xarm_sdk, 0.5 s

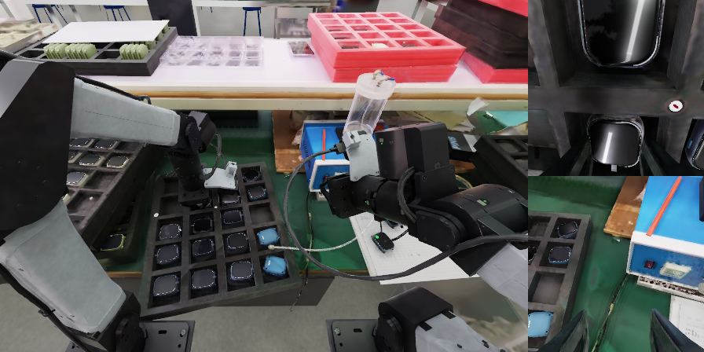R 240 -148 172, 74 25 -63, 32 -95 0, 47. L 305 158 37, 12 3 -99, -97 -19 -13, 38. Camera -62 2 516, 69 -2 -72, -1 -100 1
right.set_servo_cartesian([239.6, -147.9, 172.0, -179.8, -51.0, 18.3])
right.set_gripper_position(407)
left.set_servo_cartesian([305.2, 157.8, 37.1, -172.7, 0.4, -78.8])
left.set_gripper_position(326)

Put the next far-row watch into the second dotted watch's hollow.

right.set_servo_cartesian([239.6, -147.9, 171.8, -179.8, -51.0, 18.3])
right.set_gripper_position(403)
left.set_servo_cartesian([304.4, 157.9, 48.0, -172.6, 0.4, -78.8])
left.set_gripper_position(456)
